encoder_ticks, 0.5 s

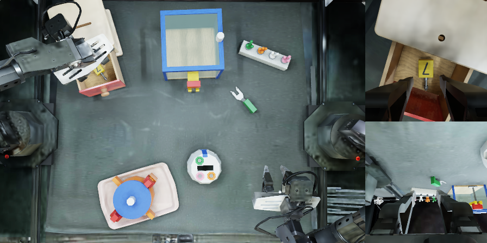R joints 49 4 32 -30 92 149, -90 -251 115, 73 2 -68, -1 100 2, 34. L joints 33 -5 33 12 63 -101, 185 237 99, 14 10 -98, 61 -79 0, 35. Camera 0 -2 870, 5 0 -100, 1 -100 0
2607,2093,2411,1712,3091,3748,34,2420,1991,2424,2180,2764,900,35

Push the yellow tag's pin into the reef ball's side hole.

2607,2093,2411,1712,3091,3748,34,2436,2034,2465,2194,2679,891,36
